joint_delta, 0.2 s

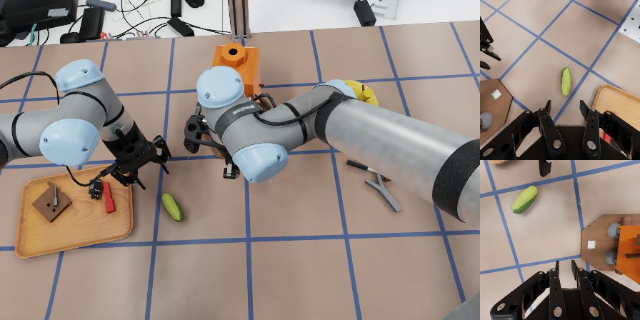R joints 118 -65 98 -124 -92 -53, 480 20 91, -1 -1 -100, 99 -17 -1, 30. L joints -86 -105 -111 -69 81 149, 458 227 88, -27 -18 -95, -57 82 0, 65. Camera 166 -19 798, 42 4 -91, -3 -100 -5

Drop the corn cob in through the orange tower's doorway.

R500500500500500500499 L501496493505499502500
